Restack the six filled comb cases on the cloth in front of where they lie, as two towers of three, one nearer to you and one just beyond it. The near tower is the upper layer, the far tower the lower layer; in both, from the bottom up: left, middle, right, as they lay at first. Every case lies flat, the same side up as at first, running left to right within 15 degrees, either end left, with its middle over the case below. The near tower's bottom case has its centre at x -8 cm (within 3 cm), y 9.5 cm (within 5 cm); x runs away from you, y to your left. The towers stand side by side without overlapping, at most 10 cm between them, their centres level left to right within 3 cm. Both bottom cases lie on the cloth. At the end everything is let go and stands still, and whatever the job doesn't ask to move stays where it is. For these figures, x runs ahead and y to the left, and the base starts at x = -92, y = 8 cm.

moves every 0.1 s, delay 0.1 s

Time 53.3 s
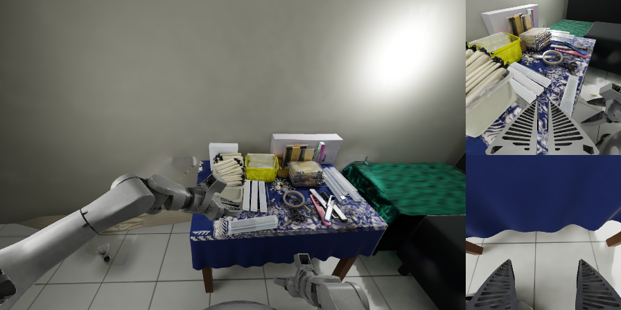C532 R561713346496587549600503503119e555606230 L509638377558565549563502422013e404574276 E500533

L527501512499472498495
L528502513499473498500
L530503512498474497500
L527507514498475497500
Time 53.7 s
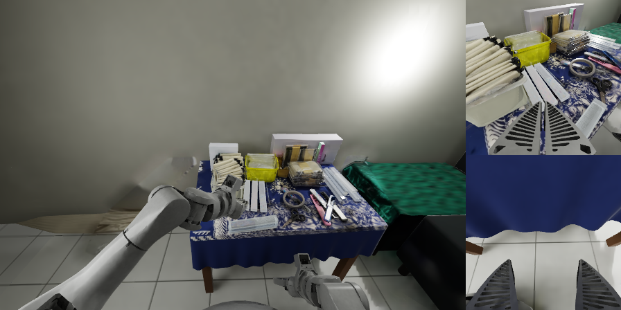C532 R561713346496587549600503503119e555606230 L516639386534564569589503454005e426592274 E500533

L525511513499476498500e567519497
L523516511499480498500e555509498
L517517512499483498500
L512516508499488499500
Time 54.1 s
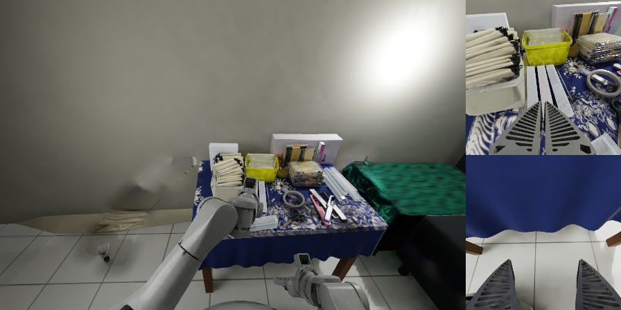C532 R561713346496587549600503503119e555606230 L522645392512564576598502483005e448599273 E500533

L510515504500492499500
L504511503500496499500e516502493
L502510501e510503492
L503508498
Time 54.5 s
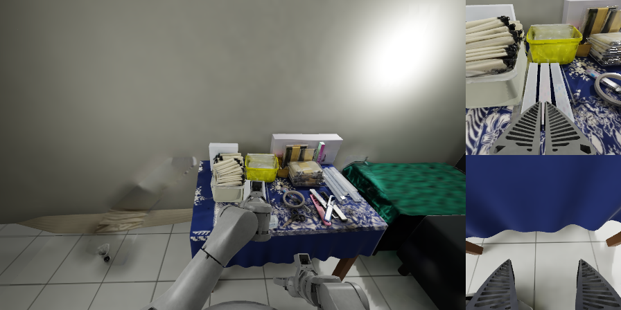C532 R561713346496587549600503503119e555606230 L524650394508564576599501490005e456600272 E500533

L501507499
L501505499
L502504498
L504504498
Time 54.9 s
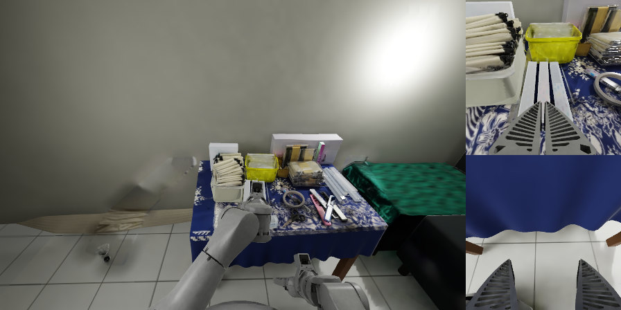C532 R561713346496587549600503503119e555606230 L525650394508564577599500490005e457600271 E500533

L506504497
L506504497e508501496
L505505497e507501496
L504505496
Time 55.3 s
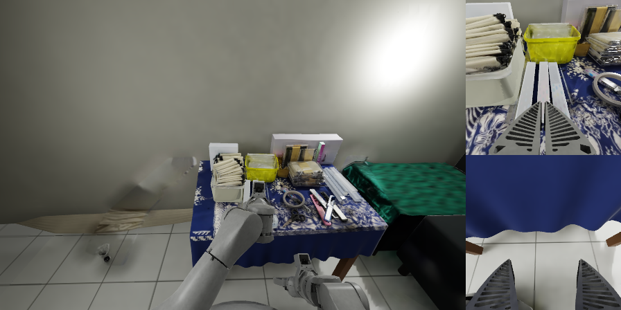C532 R561713346496587549600503503119e555606230 L526650394507563577600501490005e459600271 E500533

L503505497
L502501497
L501497497
L499494498
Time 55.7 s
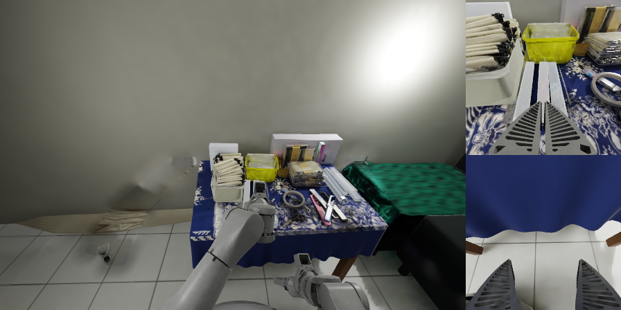C532 R561713346496587549600503503119e555606230 L527650393508564576599501489005e460600270 E500533

L496492500500500501500
L486495501500500503528
L477498502500499504528
L474500503500499504516
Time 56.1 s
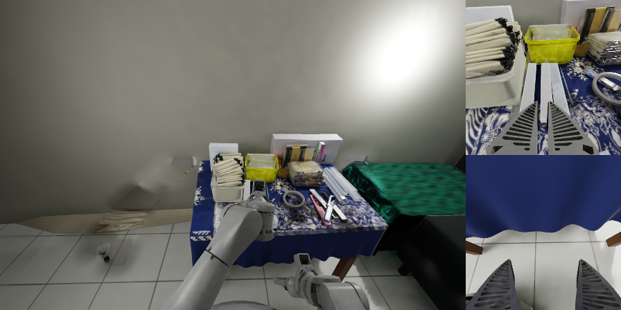C532 R561713346496587549600503503119e555606230 L522648393505564577599504490030e459600270 E500533

L478501502500499504500
L487501501e500502495
L494501500e502502495
L502501498
